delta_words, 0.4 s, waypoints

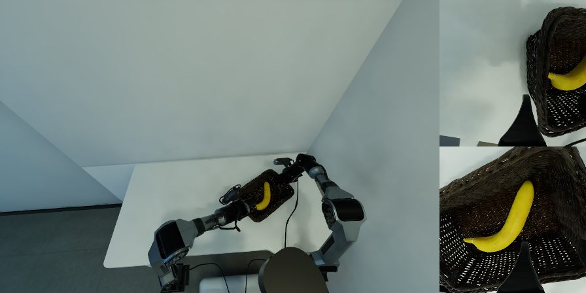R 304 823 431, -24 97 3, 94 22 28, 56. L 95 825 298, 20 92 34, 77 -36 53, 56. Camera 962, -3 76 65, 100 3 0

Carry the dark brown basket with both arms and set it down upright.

R right 47 up 4 away 41 tipaway 14 ccw 15 tipleft 11 open 1 L left 2 down 4 away 1 tipnear 1 ccw 1 close 1
